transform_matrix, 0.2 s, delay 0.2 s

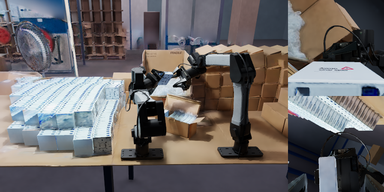R 289 59 277, -17 93 -34, -82 -32 -47, 66. L 245 139 304, 74 -68 6, -40 -37 84, 85. Camera -912 252 664, 93 -3 -37, -3 -100 0
right matrix: 0.547 -0.819 -0.172 0.289 -0.195 -0.325 0.925 0.059 -0.814 -0.472 -0.338 0.277; gripper: 0.066
left matrix: 0.544 -0.404 0.735 0.245 0.639 -0.369 -0.675 0.139 0.544 0.837 0.057 0.304; gripper: 0.085

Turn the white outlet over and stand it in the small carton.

right matrix: 0.603 -0.777 -0.184 0.278 -0.095 -0.299 0.950 0.079 -0.792 -0.555 -0.254 0.308; gripper: 0.067
left matrix: 0.504 -0.449 0.738 0.242 0.642 -0.376 -0.668 0.140 0.578 0.810 0.099 0.315; gripper: 0.044
